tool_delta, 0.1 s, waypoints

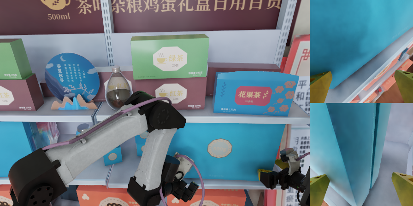R 411 611 609, -50 20 85, 86 3 50, 94. L 78 616 577, 48 48 74, 76 20 -62, 94. Camera 364, -1 47 88, 100 3 0

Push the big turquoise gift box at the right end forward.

R499502500499499499500 L488505498499497501500
